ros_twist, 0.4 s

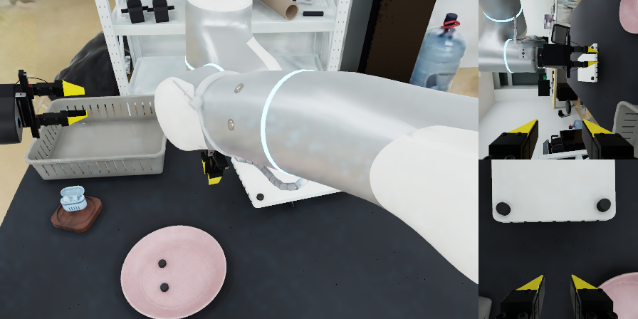R 655 104 104, -2 9 -100, -94 -33 -1, 27. L 702 346 258, 33 -93 -17, -6 17 -98, 46. Camera 81 34 704, 72 1 -70, 0 -100 -1

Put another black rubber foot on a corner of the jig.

right_twist: {linear: {x: -0.116, y: 0.073, z: -0.024}, angular: {x: -0.07, y: -0.01, z: 0.01}}
right_gripper: {position: 0.027}
left_twist: {linear: {x: 0.000, y: 0.000, z: 0.000}, angular: {x: 0.00, y: 0.00, z: 0.00}}
left_gripper: {position: 0.046}
